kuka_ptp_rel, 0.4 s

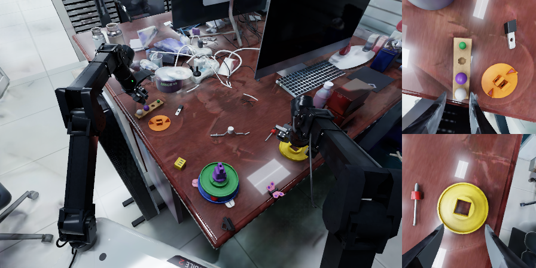R joints 15 124 106 -46 17 31, 509 -210 63, 45 -17 -88, -34 -94 1, 62. L joints 17 138 139 -76 10 38, 508 421 74, 25 -10 -96, -38 -93 -1, 37. Camera -43 -61 654, 61 24 -75, 36 -93 0

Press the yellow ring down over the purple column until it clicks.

R: PTP_REL {A1 -0.02, A2 0.17, A3 -0.44, A4 0.45, A5 0.18, A6 0.06}
R: GRIP(62.8)
L: PTP_REL {A1 0.10, A2 -0.14, A3 -0.39, A4 0.19, A5 0.02, A6 0.10}
L: GRIP(38.4)
